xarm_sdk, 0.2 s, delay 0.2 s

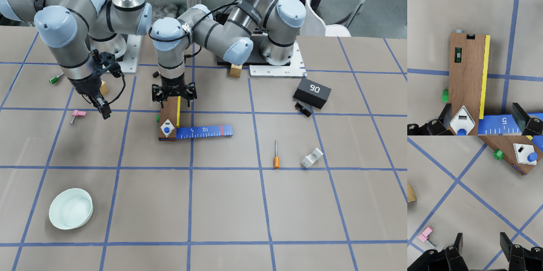R 419 -286 152, 0 0 -100, 76 65 0, 59. L 345 -61 80, 1 2 -100, -8 100 1, 87. Camera 891 -2 803, -51 5 -86, 1 100 5
right.set_servo_cartesian([419.5, -285.7, 152.3, -179.9, -0.2, 130.4])
right.set_gripper_position(574)
left.set_servo_cartesian([345.5, -60.9, 80.3, 179.1, 0.6, -175.4])
left.set_gripper_position(846)

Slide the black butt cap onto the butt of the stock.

right.set_servo_cartesian([419.7, -285.7, 152.3, -179.9, -0.2, 130.4])
right.set_gripper_position(576)
left.set_servo_cartesian([409.8, 109.8, 76.8, 178.2, 2.4, -142.0])
